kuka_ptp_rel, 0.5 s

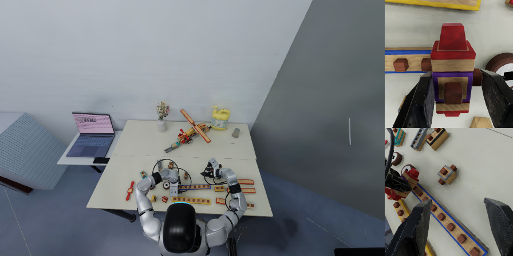R joints -56 -53 18 10 58 70 40, 346 -109 144, 32 73 -60, 66 -63 -41, 50. L joints -94 46 -96 14 7 -38 -64, 277 84 54, -2 0 -100, -6 100 0, 42. Camera -57 -44 1066, 65 2 -76, 3 -100 -1

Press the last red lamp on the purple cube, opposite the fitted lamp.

R: GRIP(51.1)
L: PTP_REL {A1 0.96, A2 -0.15, A3 -0.18, A4 -0.59, A5 1.55, A6 1.10, A7 1.08}
L: GRIP(0.0)
